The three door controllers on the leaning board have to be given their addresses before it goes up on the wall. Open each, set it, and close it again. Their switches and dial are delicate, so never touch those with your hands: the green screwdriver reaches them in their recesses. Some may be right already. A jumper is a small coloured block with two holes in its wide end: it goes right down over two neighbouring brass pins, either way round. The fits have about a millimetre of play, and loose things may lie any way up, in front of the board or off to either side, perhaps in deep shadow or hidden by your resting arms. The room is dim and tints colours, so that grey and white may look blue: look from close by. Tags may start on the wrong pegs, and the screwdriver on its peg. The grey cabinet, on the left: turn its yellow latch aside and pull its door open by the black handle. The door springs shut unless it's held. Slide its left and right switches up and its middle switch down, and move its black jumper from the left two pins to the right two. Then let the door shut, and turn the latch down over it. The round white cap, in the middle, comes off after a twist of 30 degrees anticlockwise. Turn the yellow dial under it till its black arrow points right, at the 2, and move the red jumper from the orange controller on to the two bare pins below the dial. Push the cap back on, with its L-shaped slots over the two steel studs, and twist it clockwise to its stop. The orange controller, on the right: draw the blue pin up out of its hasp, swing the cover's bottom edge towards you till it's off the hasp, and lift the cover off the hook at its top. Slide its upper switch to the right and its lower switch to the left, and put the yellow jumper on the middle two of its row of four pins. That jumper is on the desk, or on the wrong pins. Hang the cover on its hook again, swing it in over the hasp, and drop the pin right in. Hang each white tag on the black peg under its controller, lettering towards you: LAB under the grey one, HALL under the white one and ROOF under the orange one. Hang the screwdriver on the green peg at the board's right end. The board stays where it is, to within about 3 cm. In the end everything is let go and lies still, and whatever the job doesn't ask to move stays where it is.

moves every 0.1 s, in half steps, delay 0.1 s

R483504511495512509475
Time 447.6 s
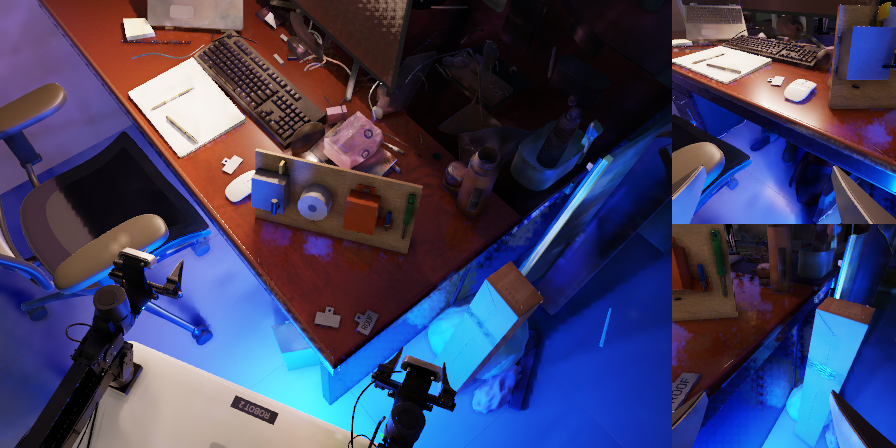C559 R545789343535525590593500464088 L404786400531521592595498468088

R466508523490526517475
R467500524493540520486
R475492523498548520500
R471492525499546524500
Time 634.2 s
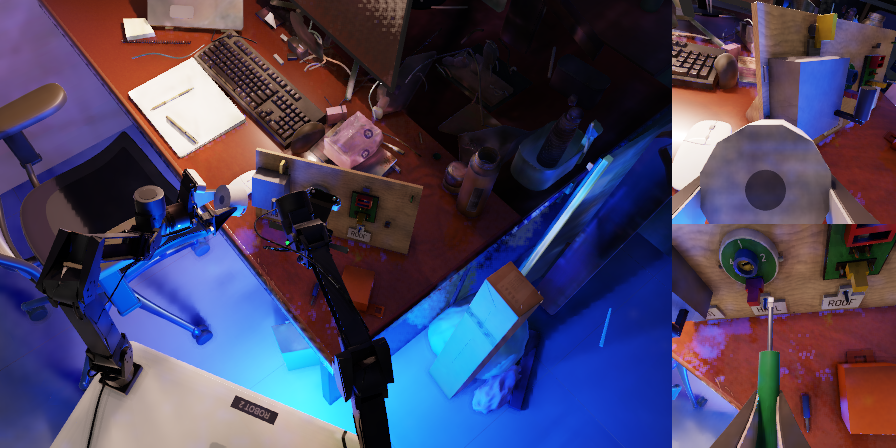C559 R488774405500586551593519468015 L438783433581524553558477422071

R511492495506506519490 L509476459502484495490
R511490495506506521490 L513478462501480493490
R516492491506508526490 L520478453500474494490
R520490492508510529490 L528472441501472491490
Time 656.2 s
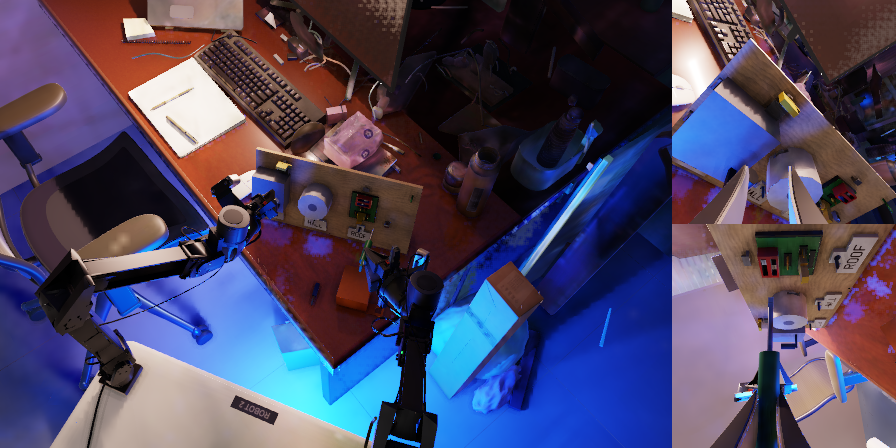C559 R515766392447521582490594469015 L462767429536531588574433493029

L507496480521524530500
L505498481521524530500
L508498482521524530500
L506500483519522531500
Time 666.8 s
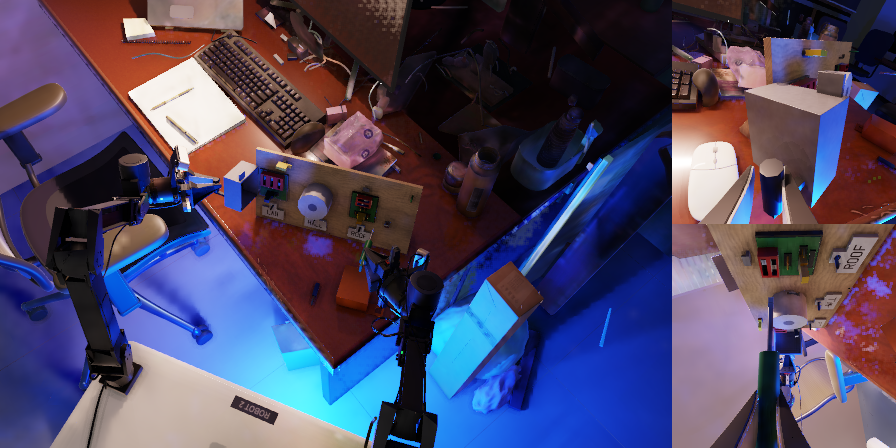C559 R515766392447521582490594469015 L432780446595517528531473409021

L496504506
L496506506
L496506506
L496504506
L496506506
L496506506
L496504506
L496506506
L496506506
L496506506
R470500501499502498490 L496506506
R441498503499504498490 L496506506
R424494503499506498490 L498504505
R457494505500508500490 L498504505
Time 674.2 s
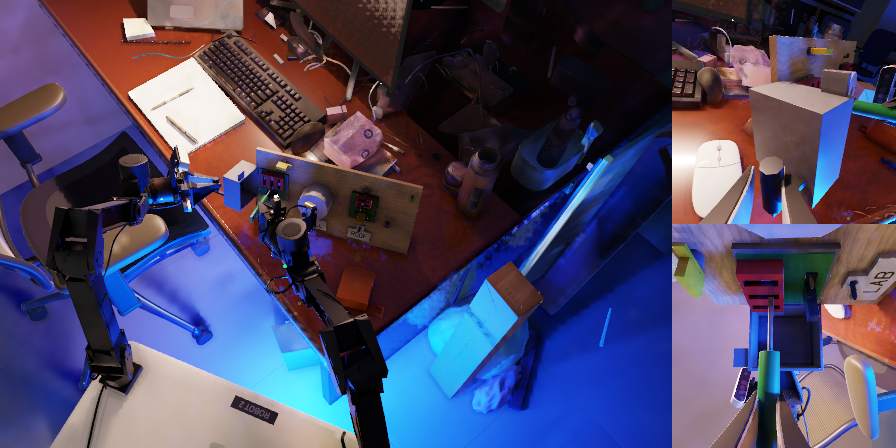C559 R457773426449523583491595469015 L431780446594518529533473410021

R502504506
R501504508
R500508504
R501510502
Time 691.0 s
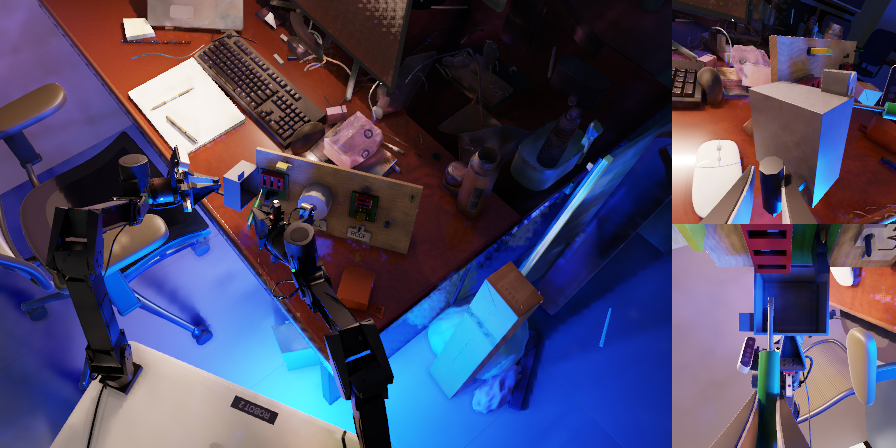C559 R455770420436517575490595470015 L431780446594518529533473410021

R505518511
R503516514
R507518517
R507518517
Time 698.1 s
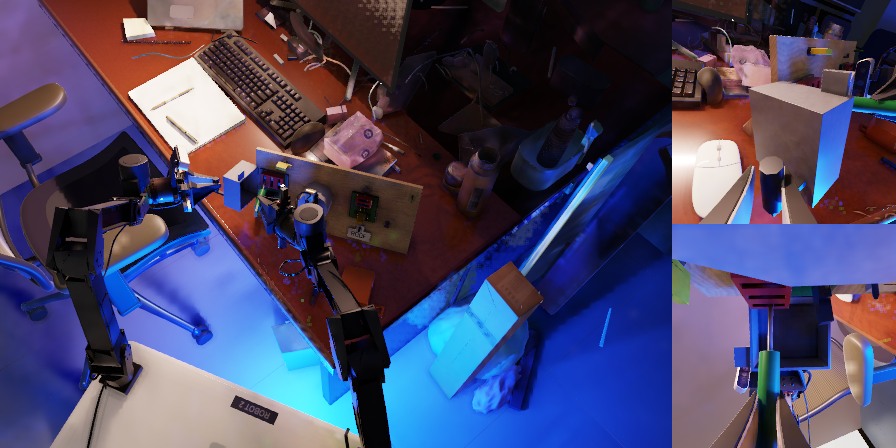C559 R456772429432520570492593465015 L431780446594518529533473410021

R501474502507500501490
R501474502507500501490
R499482498507500501490
R500490494508500503490
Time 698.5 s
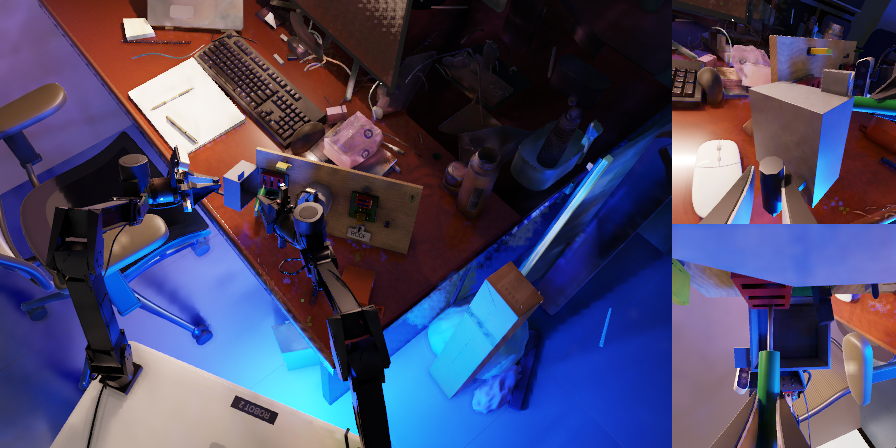C559 R456772429432521570492593465015 L431780446594518529533473410021

R499496492508502503490
R499502492
R498494484
R495486478
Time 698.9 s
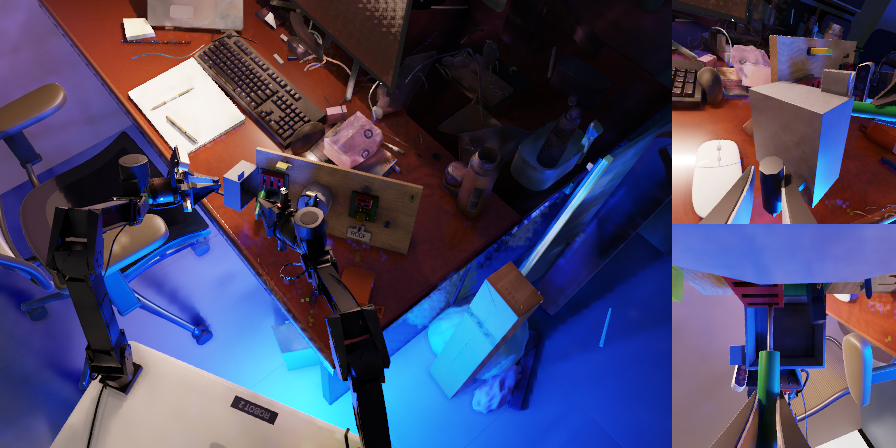C559 R456774427431519570492594467015 L431780446594518529533473410021

R494480479
R495482487
R493484488
R494482485
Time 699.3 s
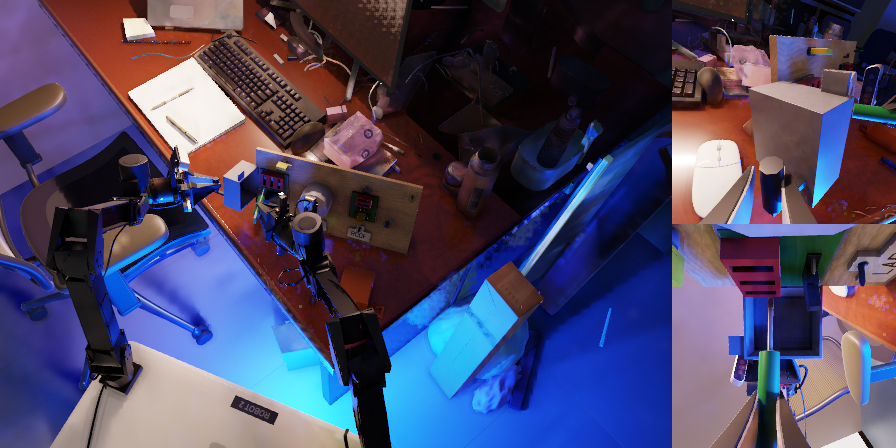C559 R456773425432519571492594467015 L431780446594518529533473410021

R492480481
R492480481
R493482483
R494484490
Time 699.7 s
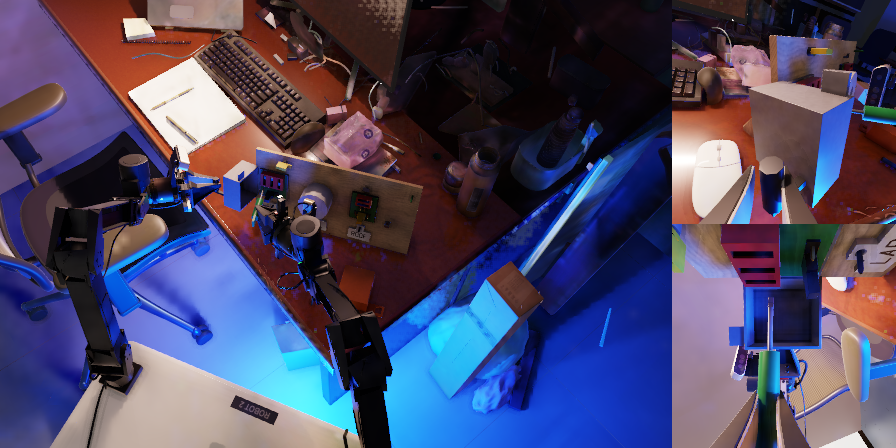C559 R455772422432519571492594467015 L431780446594518529533473410021

R496486495
R497488497
R497488497
R497488497
R497488497
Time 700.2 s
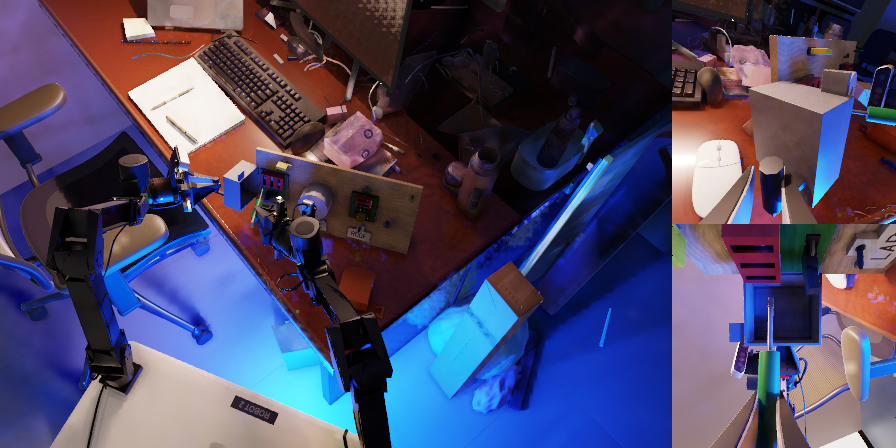C559 R455772422432518571491594468015 L431780446594518529533473410021

R498490496
R499494498
hold
hold
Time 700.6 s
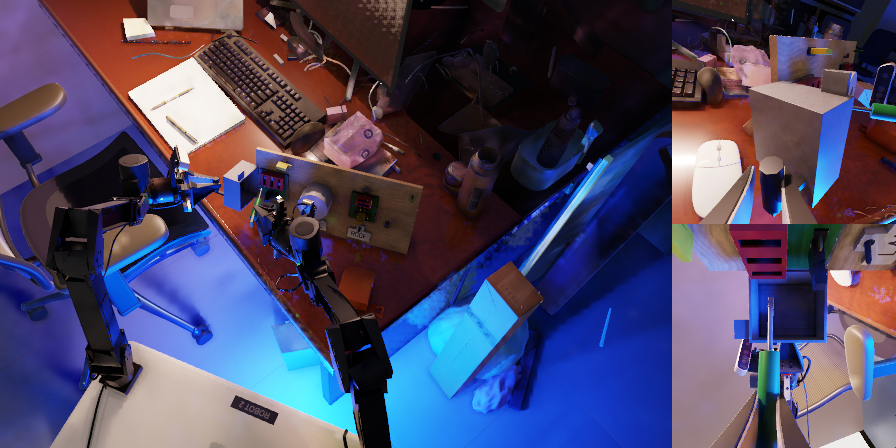C559 R455771422432517572491594468015 L431780446594518529533473410021

hold
R495494498498512496490
R488488498496526491490
R487486499495534489490
R490490502495536487490
R495492504495538487490
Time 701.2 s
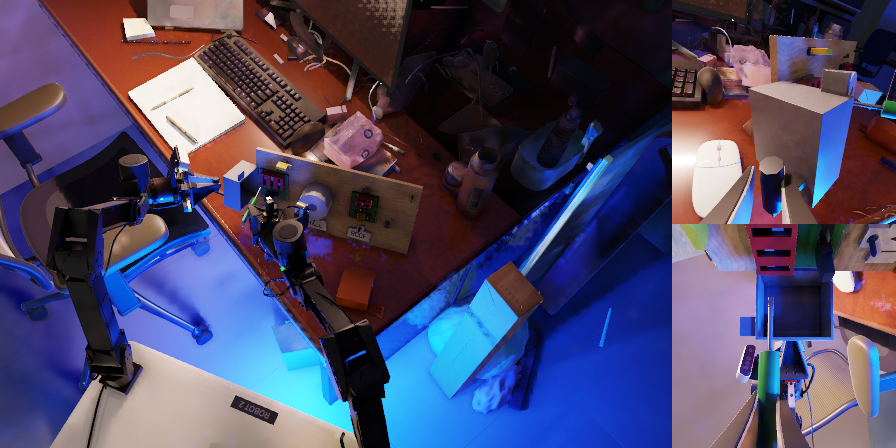C559 R452768421447522582491595469015 L431780446594518529533473410021

R495492504495538487490
R503500512495524493490
R509508518497512497490
R510518520497504497490
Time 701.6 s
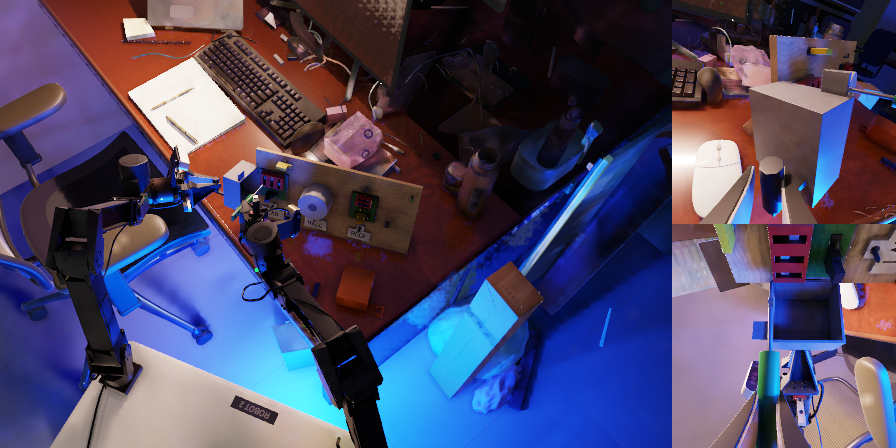C559 R451766423461524589491595470015 L431780446594518529533473410021

R510520520497504497490
R507514517
R505514517
R507514517
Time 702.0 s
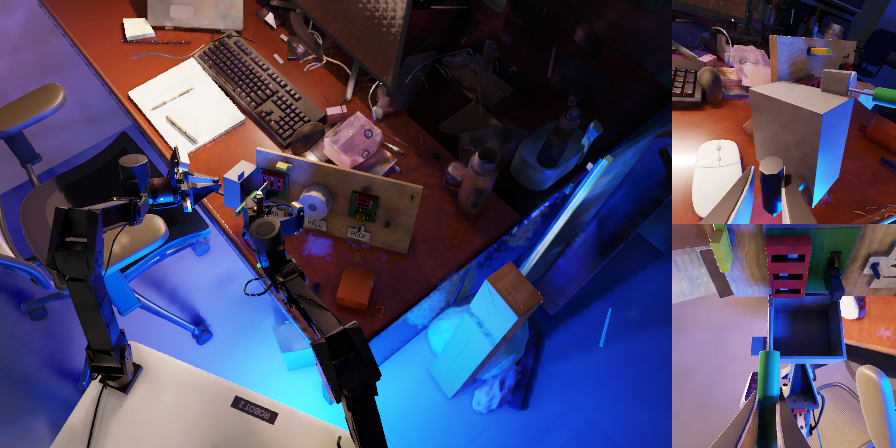C559 R452767426463525590490595470015 L431780446594518529533473410021

R504514509
R500512504
R499508503
R499510503
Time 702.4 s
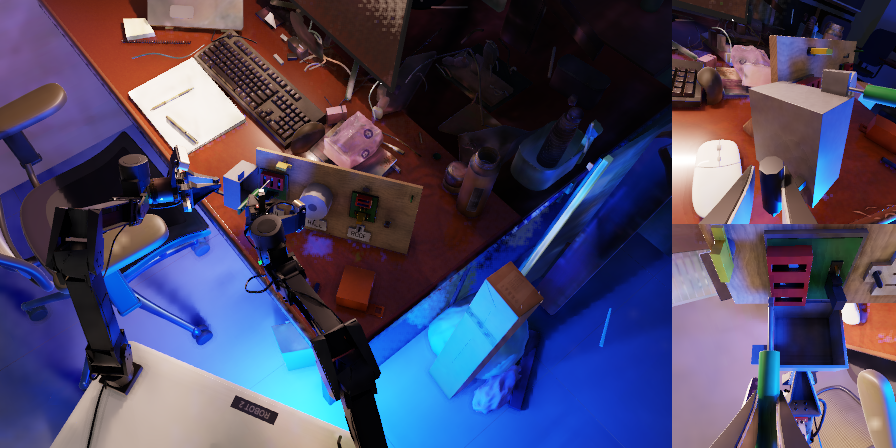C559 R453767427463525590490595470015 L431780446594518529533473410021

R498510501
R498510501
R498510501
R498510501
R499510503
R498508501
R500504500
hold
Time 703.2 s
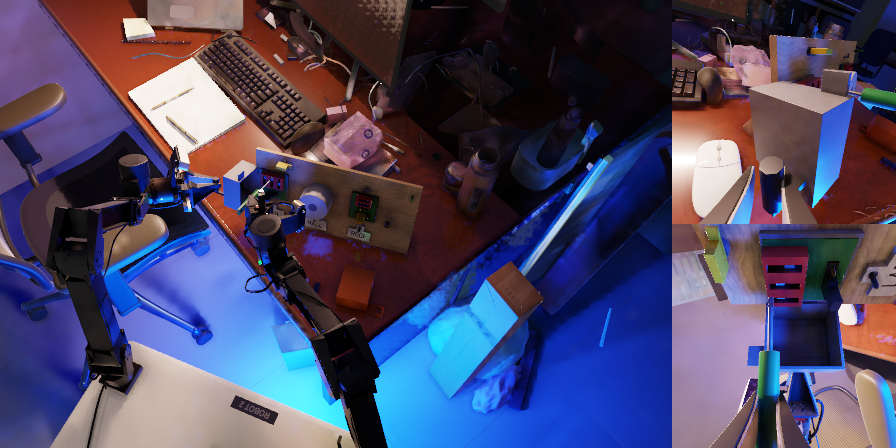C559 R452768427463526589491595469015 L431780446594518529533473410021

hold
R502506504
R504506509
R503506507
R502504506
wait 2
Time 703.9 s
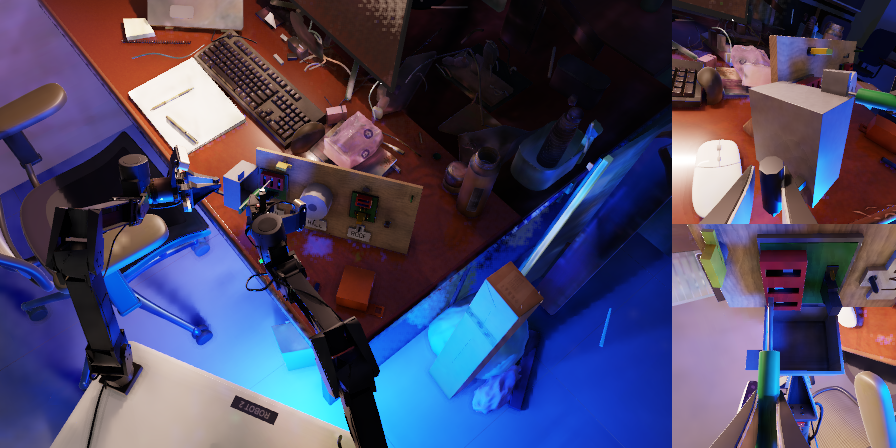C559 R453769428463526589491595469015 L431780446594518529533473410021

hold
hold
R501502502
R502504504
R502504504
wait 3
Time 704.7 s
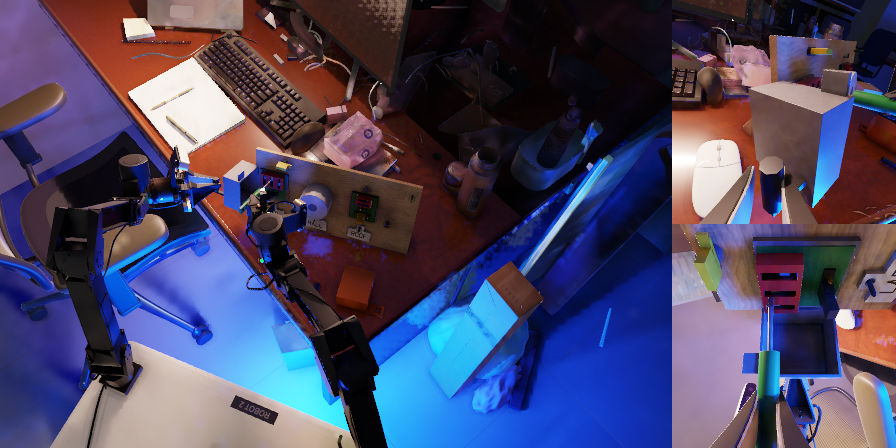C559 R453770429463526589491595469015 L431780446594518529533473410021

R502500504
R502500506
R503502507
R503502507
R502498506
R502494504
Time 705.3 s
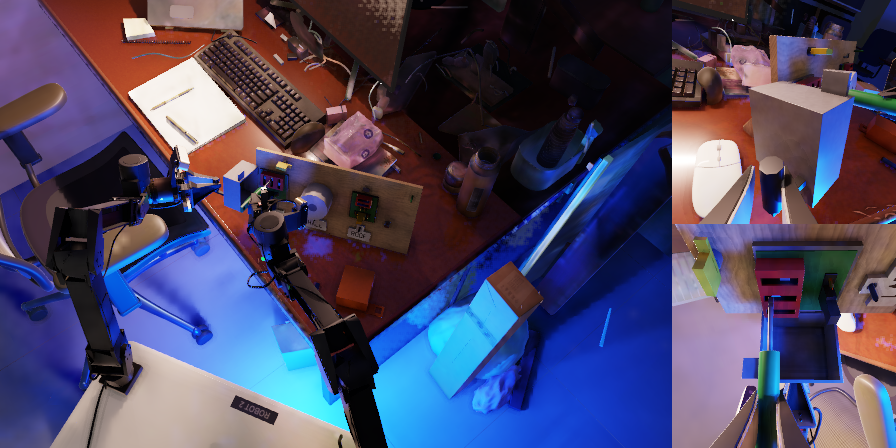C559 R454770430463526589491595469015 L431780446594518529533473410021

R500490504
R502490504
R502492506
R502494506
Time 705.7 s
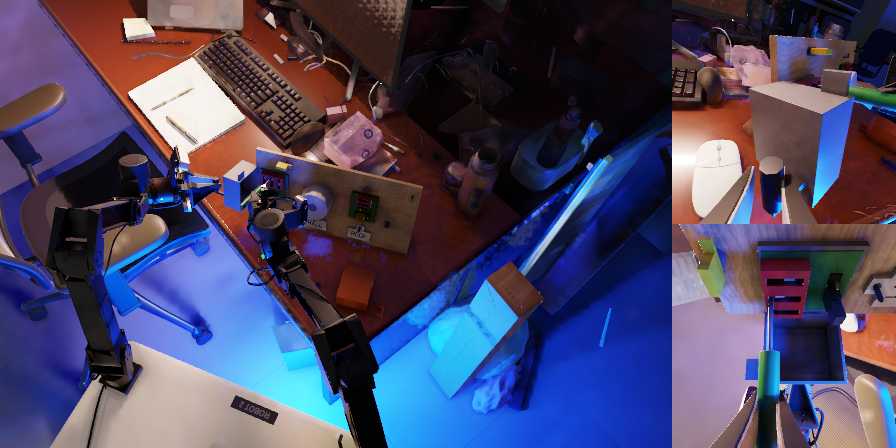C559 R454769430463527589492594468015 L431780446594518529533473410021

R503494507
R505494507
R504498505
R503502503
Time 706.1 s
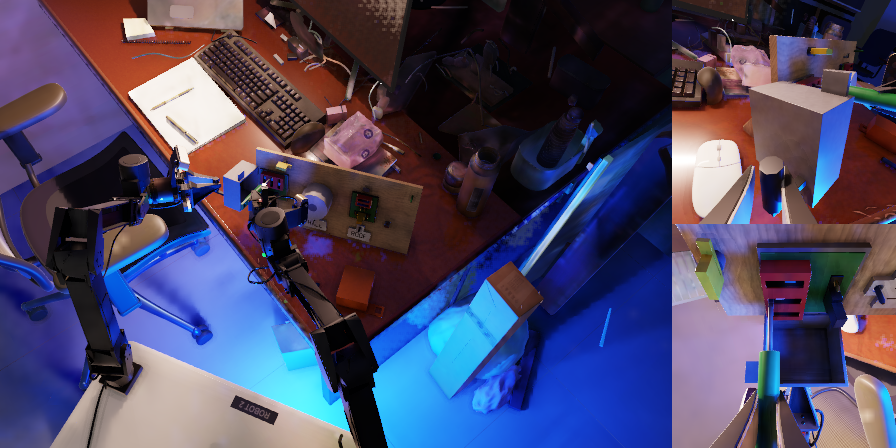C559 R454770431463527589491594468015 L431780446594518529533473410021

hold
hold
hold
hold
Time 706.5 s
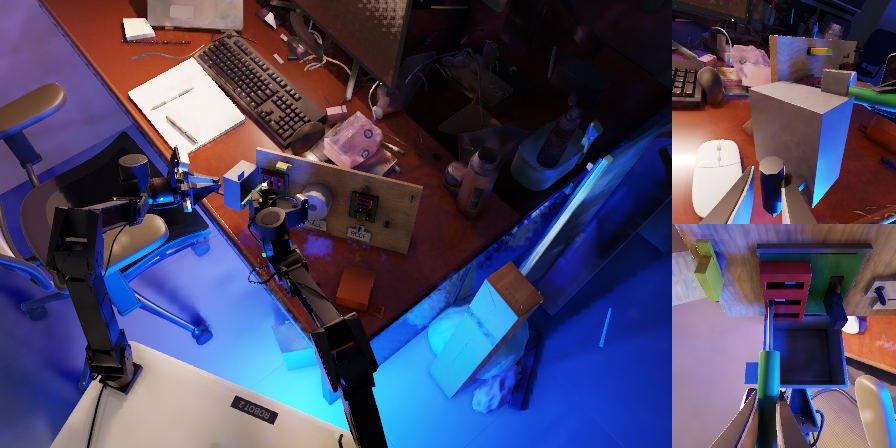C559 R454770431462526589491594468015 L431780446594518529533473410021

hold
hold
R499506498
R498514496
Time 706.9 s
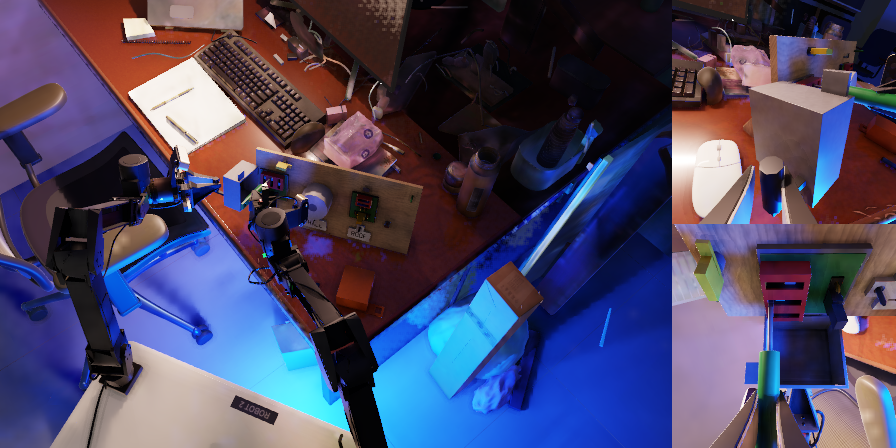C559 R454770431463526589491595469015 L431780446594518529533473410021

R498518494
R497520493
R494526491
R494528491
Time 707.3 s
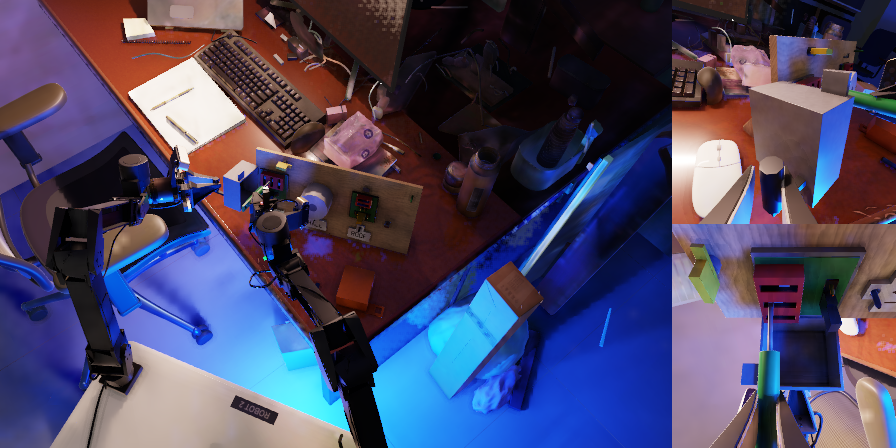C559 R454772431463524590491595470015 L431780446594518529533473410021

R495520493
R496516495
R496516495495500498490
R496516495495500498490
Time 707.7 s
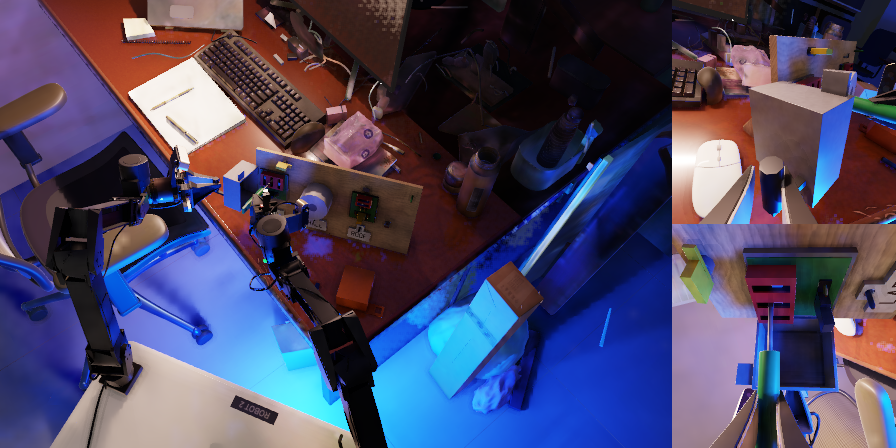C559 R454772430463524590490595471015 L431780446594518529533473410021

R497504497495500498490
R497492499495500498490
R493490488495500498490
R492490480
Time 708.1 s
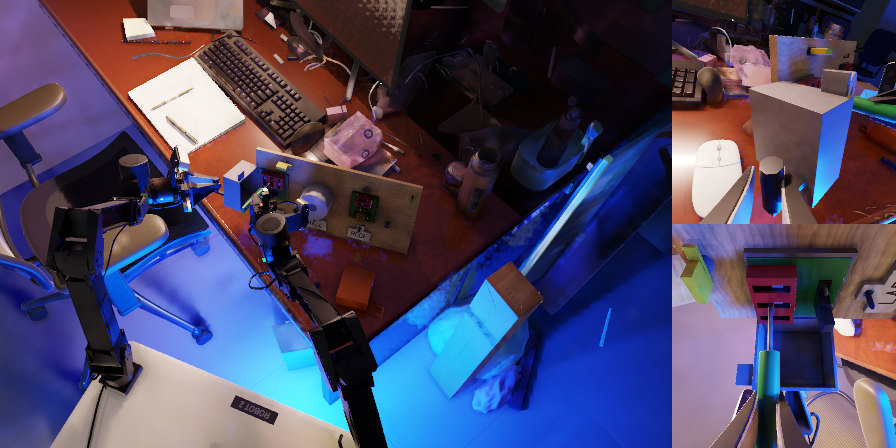C559 R454772430464526590491595469015 L431780446594518529533473410021

R490488476
R495492483
R496494484
R496494484
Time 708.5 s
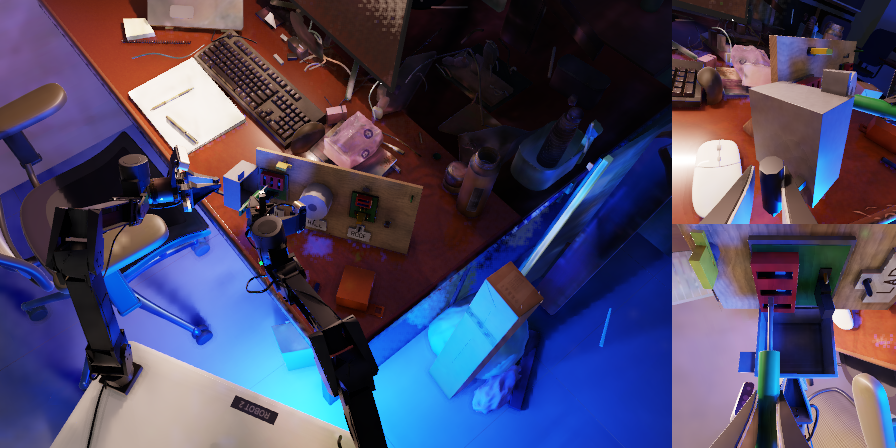C559 R453771427464526590492595469015 L431780446594518529533473410021

R492492481
R494492481
R495492483
R495492489
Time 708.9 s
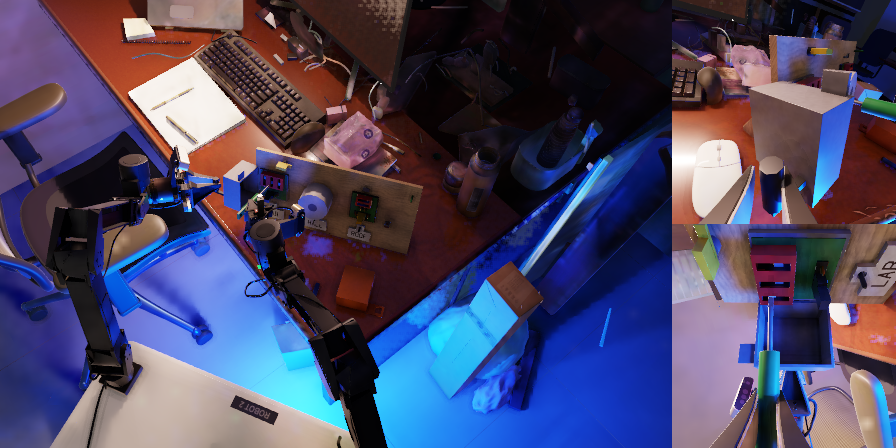C559 R452770425464526590492595469015 L431780446594518529533473410021

R497494493
R498498494
R498498494
R498498494
R498496494
R498496496
hold
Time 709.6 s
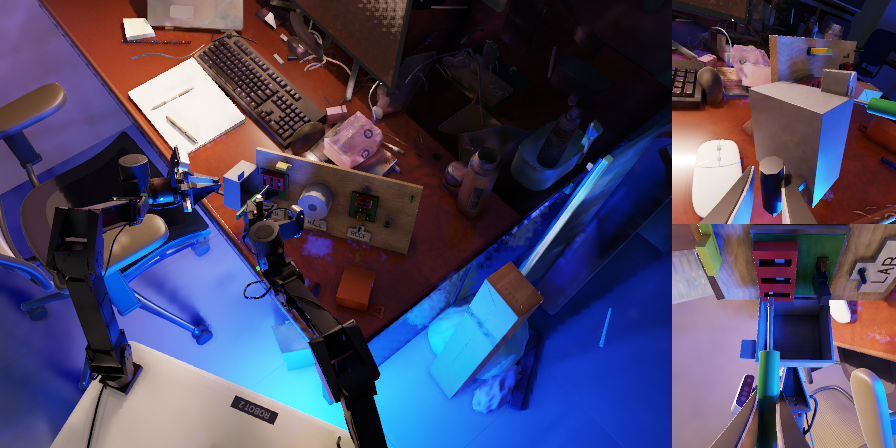C559 R452769424464526590492595469015 L431780446594518529533473410021

hold
hold
hold
hold
hold
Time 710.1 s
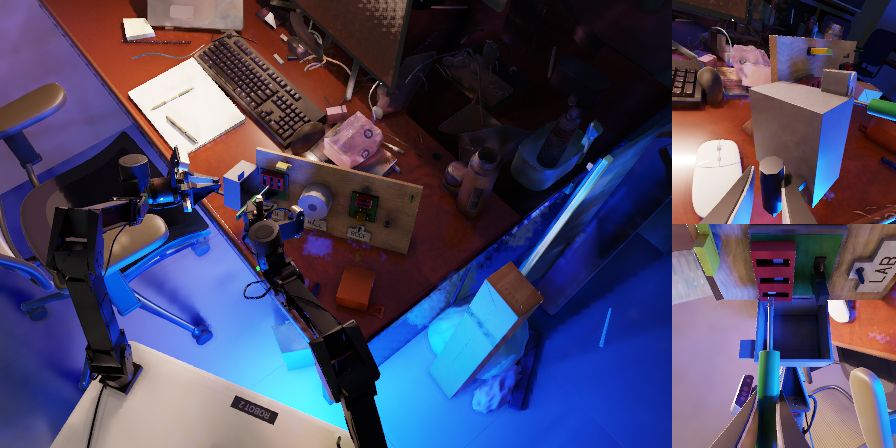C559 R452770424464526589492595469015 L431780446594518529533473410020

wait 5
R499498487
R498494475
R503500475
R510508483
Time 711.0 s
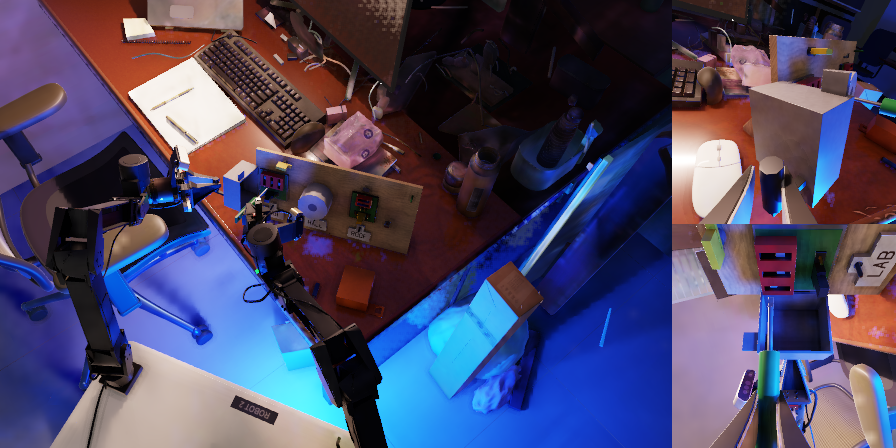C559 R451768421463526589492595469015 L431780446594518529533473410020

R521516494
R523516499
R518512508
R510508513
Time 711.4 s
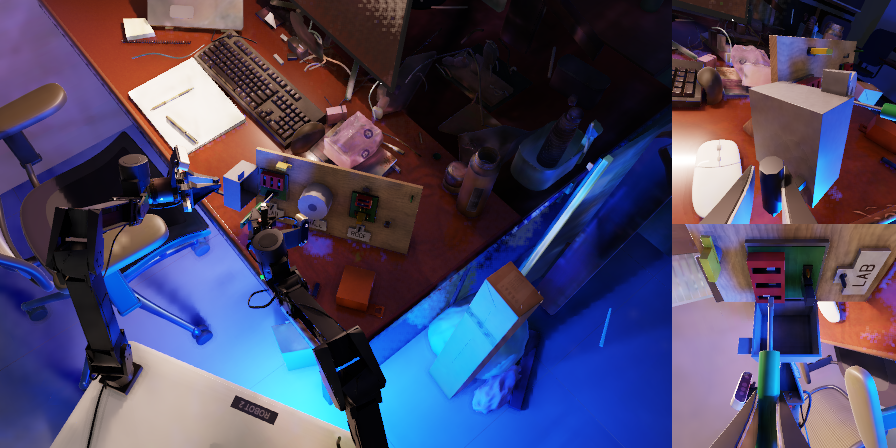C559 R455771420465527590491594468015 L431780446594518529533473410020

R504508516
R502512516
R502514516
R502514516
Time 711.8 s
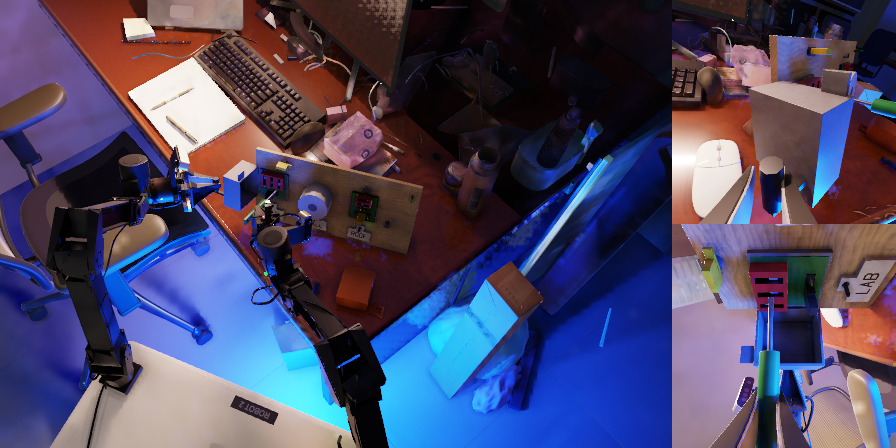C559 R456771422465526590491595469015 L431780446594518529533473410020

R502512514
R501510508
R500508504
R499508503
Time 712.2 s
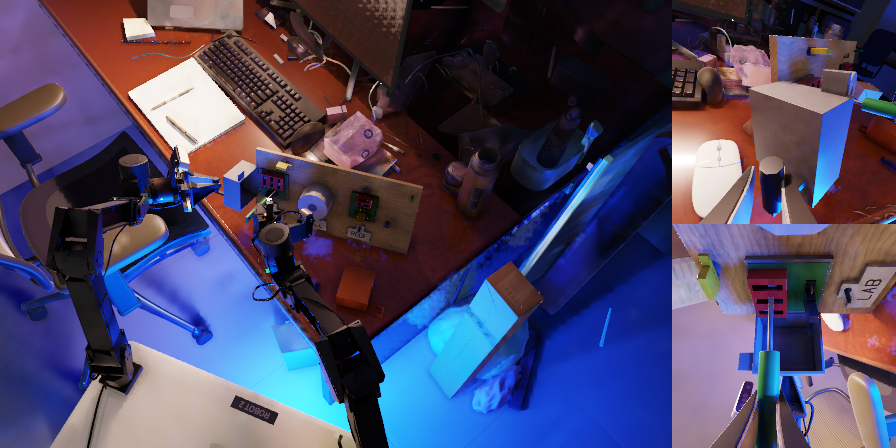C559 R457772424464526590490595469015 L431780446594518529533473410020

R499508503
R499508503
R499508503
R499508503
R499506503
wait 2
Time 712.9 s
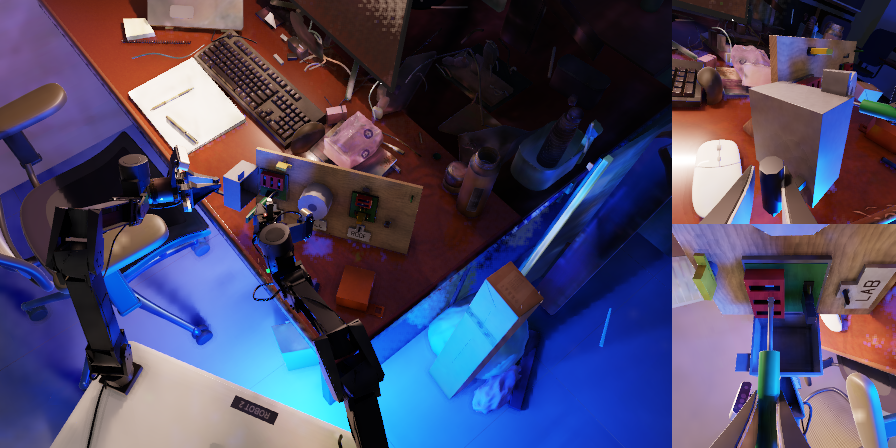C559 R457773424464526590491595469015 L431780446594518529533473410020

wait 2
R502502504
R503504507
R503506512
R503508512
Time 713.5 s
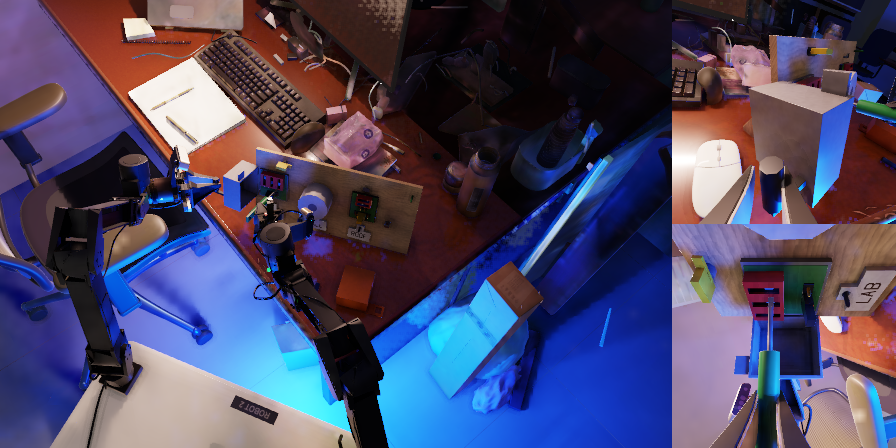C559 R457773426464526590491595469015 L431780446594518529533473410020

R502506510
R504504509
R502504504
R500508500
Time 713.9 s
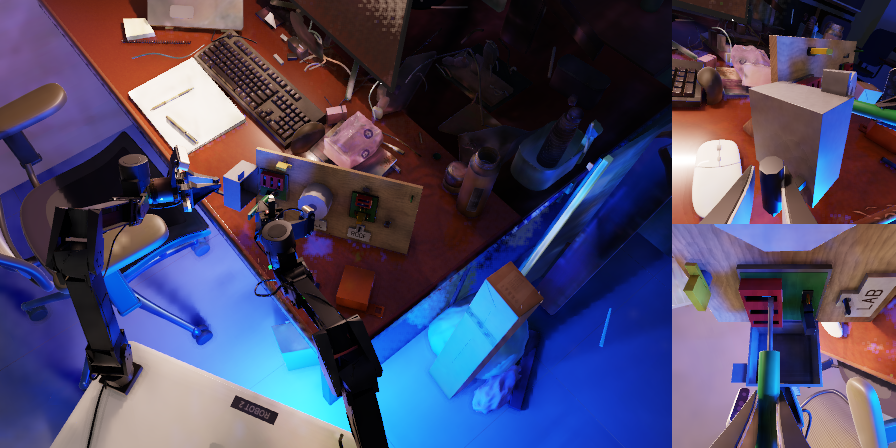C559 R458774427464526590491595469015 L431780446594518529533473410020

R499510498
R498514496
R499512498
R500508500
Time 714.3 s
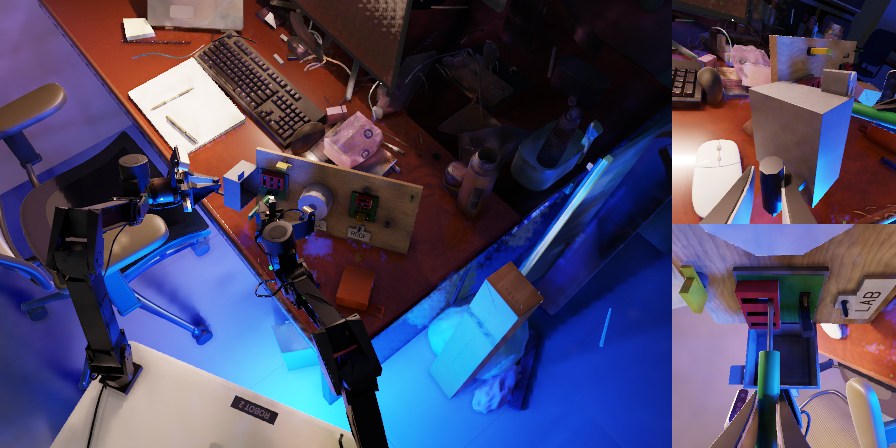C559 R457775427464525590491595469015 L431780446594518529533473410020

R501506502
R502506504
R502504504
R502500504
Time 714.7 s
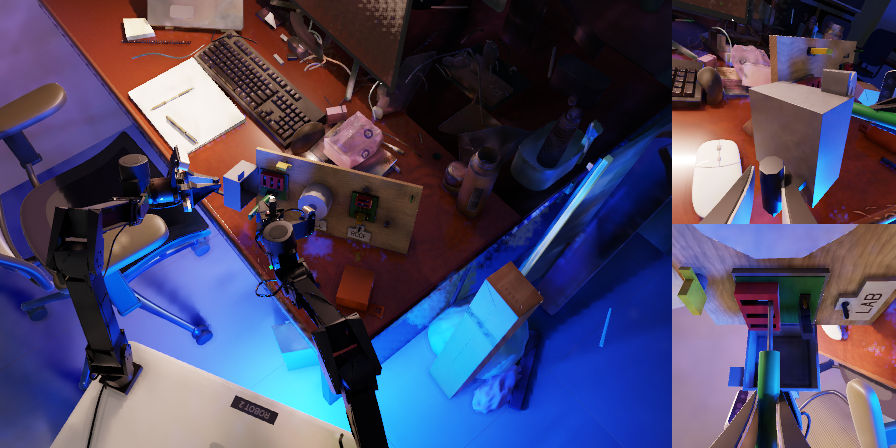C559 R458775428464525590491595470015 L431780446594518529533473410020

hold
hold
hold
hold
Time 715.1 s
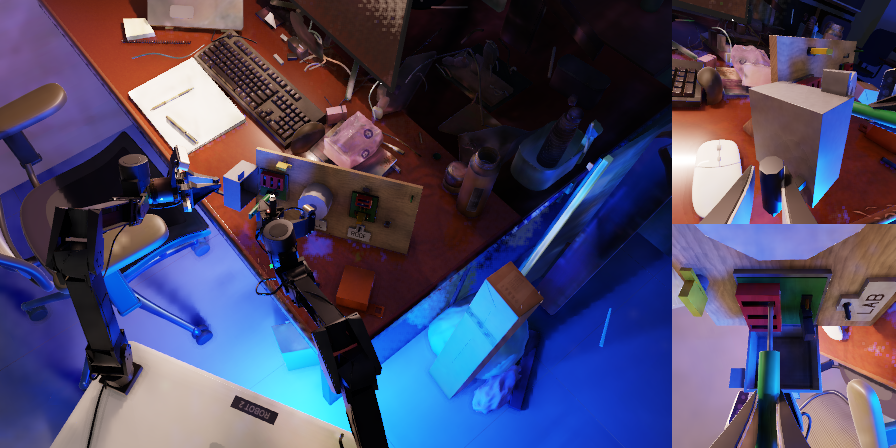C559 R458775428464526590491595469015 L431780446594518529533473410020

hold
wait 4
R501492502
R502484506
R503478507
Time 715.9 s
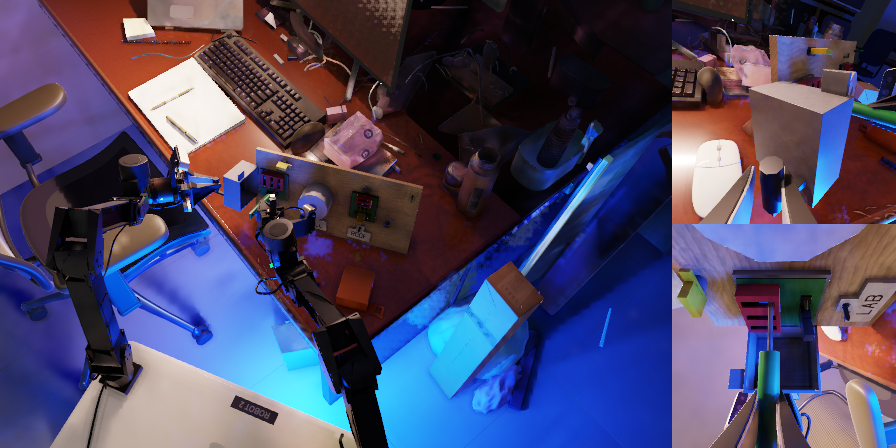C559 R458775429464527589491594468015 L431780446594518529533473410020

R503474507
R503472507
R503468507
R502472506
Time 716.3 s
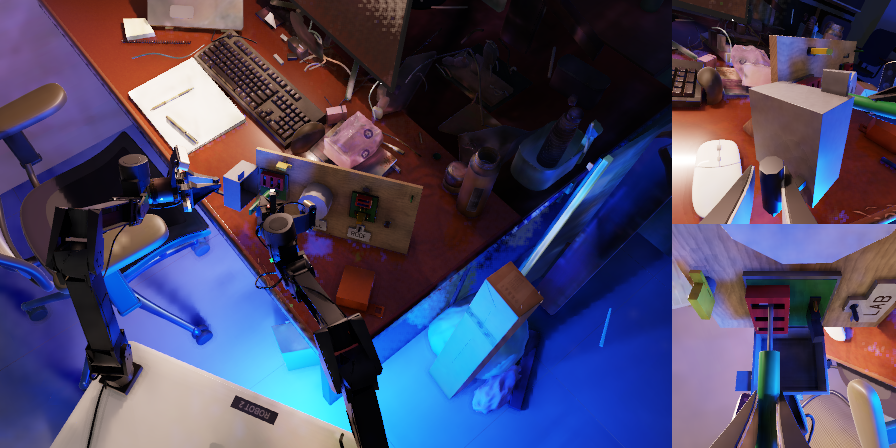C559 R458773430464529589492594466015 L431780446594518529533473410020

R502474504
R502474504506500504490
R502474504506500504490
R500484500506500504490
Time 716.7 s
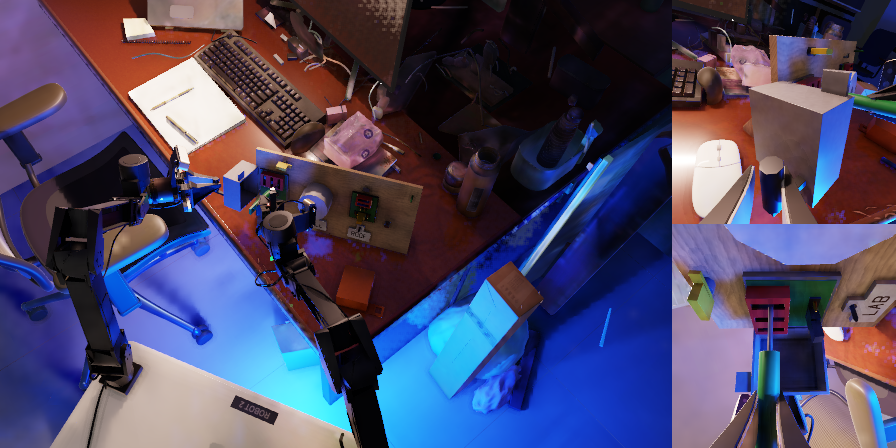C559 R458773430464530588493593465015 L431780446594518529533473410020

R498492496508502503490
R498498494508502503490
R496504491
R495498483
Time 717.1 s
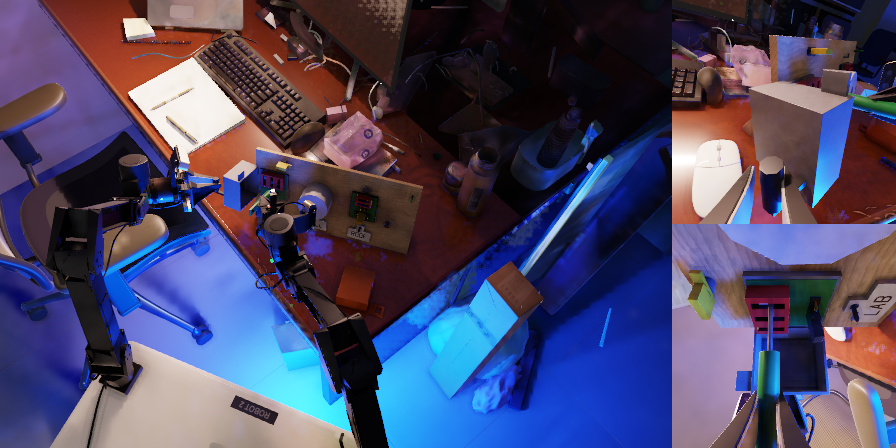C559 R458773429464527589491594468015 L431780446594518529533473410020

R493494477
R493488477
R496492484
R497496486
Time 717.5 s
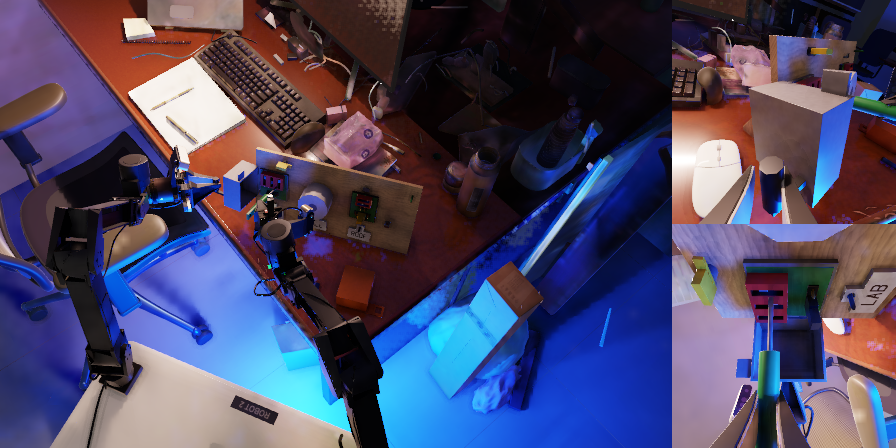C559 R457772426463526589492595469015 L431780446594518529533473410020

R498498486
R495496483
R495494483
R496494484
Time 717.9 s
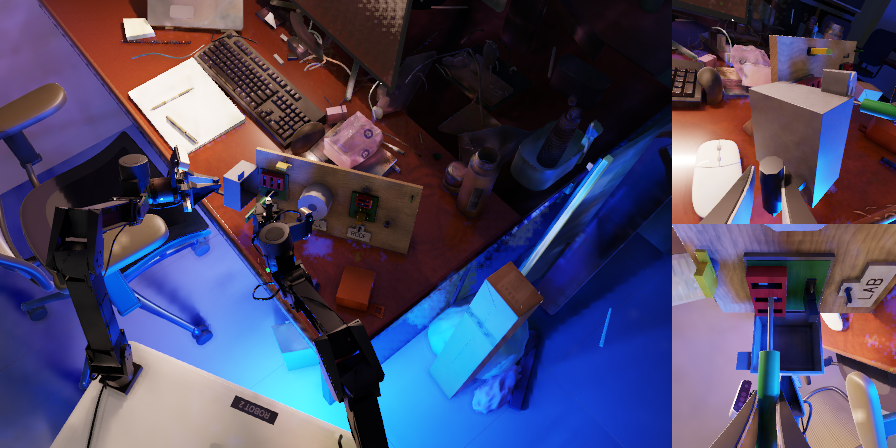C559 R456772424463526589492595469015 L431780446594518529533473410020

R498496490
R500498494
R500502496
R500502496
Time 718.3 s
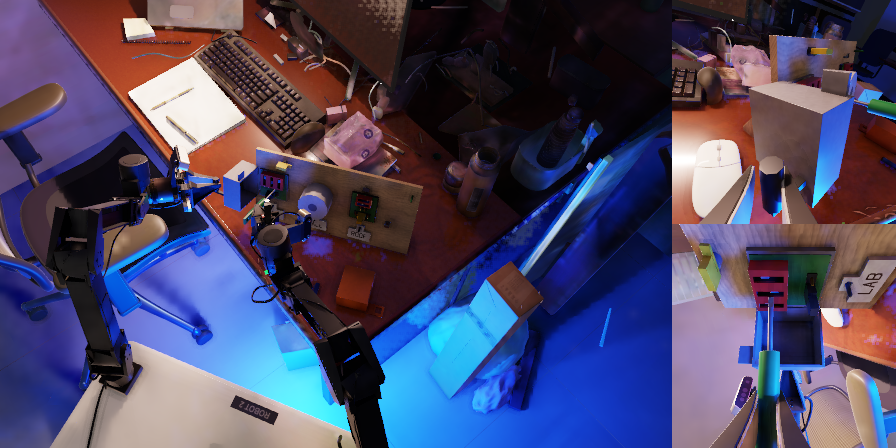C559 R456771422463526589492595469015 L431780446594518529533473410020

R500500496
hold
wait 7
R499496487500498496490
R498492473500498489490
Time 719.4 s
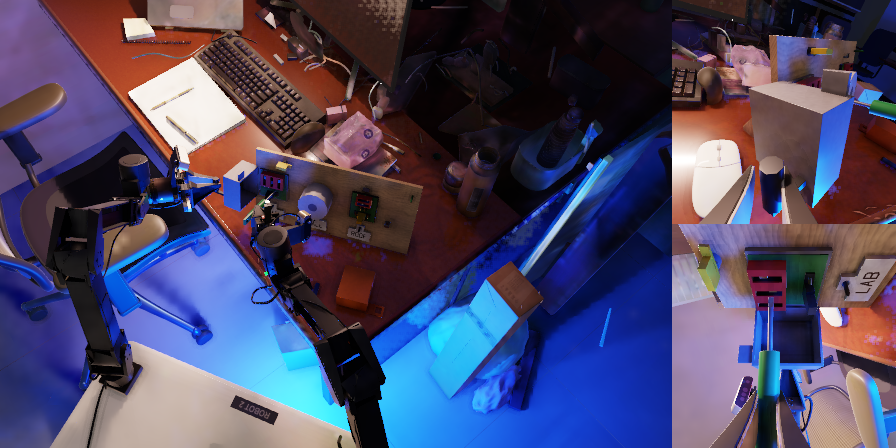C559 R456771421464526589491595469015 L431780446594518529533473410020

R507492474503494475490
R517500482505492464490
R526508489505492455490
R527510491505492453490
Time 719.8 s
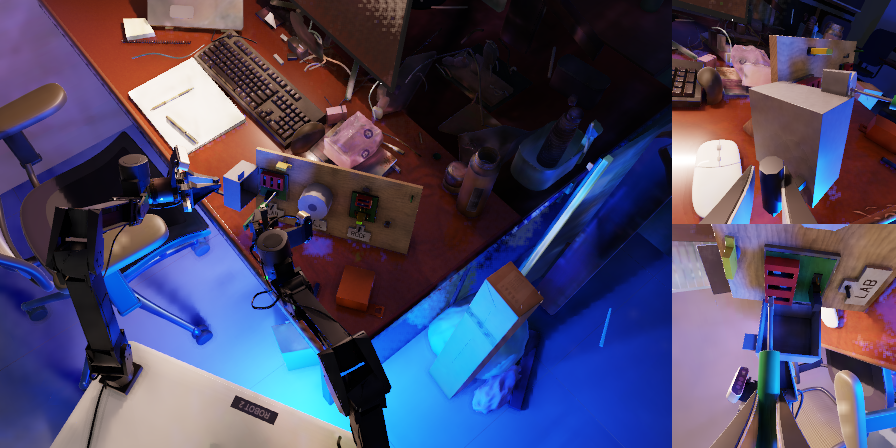C559 R458769417465529589509596472015 L431780446594518529533473410020

R527508491505492453490
R529508491505492453490
R529508491506490452490
R529508491506490452490
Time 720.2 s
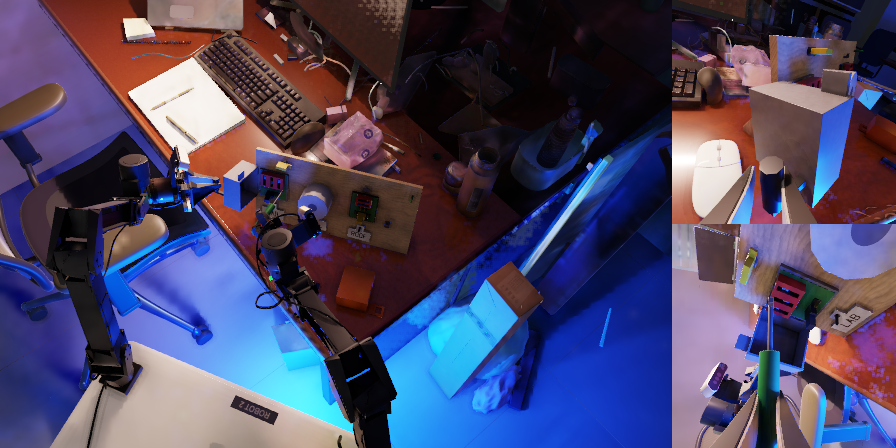C559 R462768416469534589536591478015 L431780446594518529533473410020

R527508491505490453490
R527508491503490454490
R529510492503488454490
R530510494503488454490
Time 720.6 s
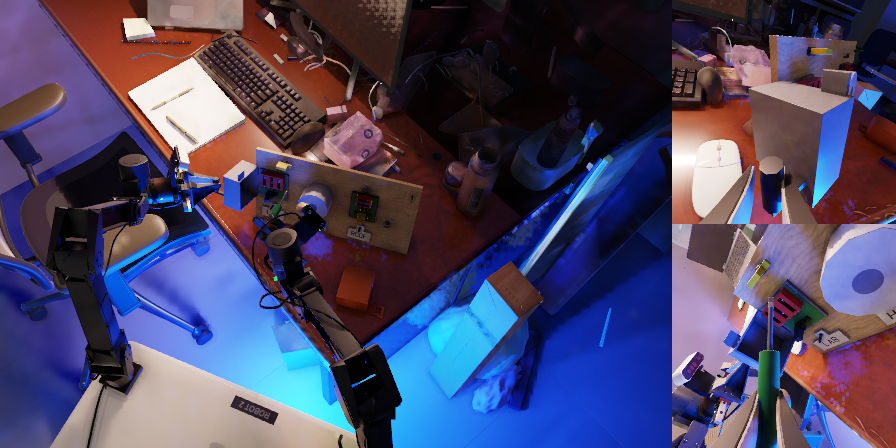C559 R467768414472539588560578484015 L431780446594518529533473410020

R530510494502486452490
R530510494500486452490
R530508494501486454490
R528504495501486454490
